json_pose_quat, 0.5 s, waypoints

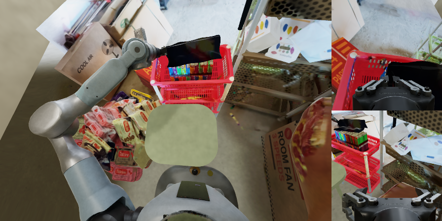R 297 -574 864, 71 38 -59, 49 -87 3, 104. L 732 148 757, 66 -21 -72, -1 -96 27, 9. Camera 163 -2 1330, 36 20 -91, 7 -98 -19
{"right": {"position": [0.297, -0.574, 0.864], "rotation": [0.101, -0.861, -0.230, -0.442], "gripper": 0.104}, "left": {"position": [0.732, 0.148, 0.757], "rotation": [0.130, 0.927, 0.044, 0.350], "gripper": 0.009}}

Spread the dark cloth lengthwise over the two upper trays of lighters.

{"left": {"position": [0.729, 0.152, 0.745], "rotation": [0.110, 0.904, 0.048, 0.409], "gripper": 0.000}}
